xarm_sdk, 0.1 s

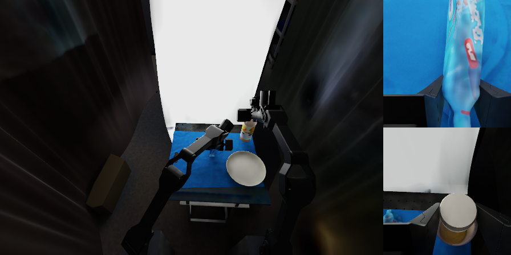R 558 -231 227, 75 4 -66, 5 -100 0, 36. L 476 -46 52, 42 3 -91, 1 -100 -3, 21. Camera -83 32 840, 66 4 -75, 5 -100 -1
right.set_servo_cartesian([558.2, -231.3, 227.3, -179.8, -48.6, 2.8])
right.set_gripper_position(357)
left.set_servo_cartesian([476.4, -45.6, 51.6, -178.4, -24.8, -0.4])
left.set_gripper_position(207)

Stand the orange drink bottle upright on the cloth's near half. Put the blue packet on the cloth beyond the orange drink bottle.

right.set_servo_cartesian([557.7, -231.3, 228.7, -179.6, -49.0, 2.7])
right.set_gripper_position(0)
left.set_servo_cartesian([476.3, -45.7, 51.2, -178.4, -24.8, -0.4])
left.set_gripper_position(488)
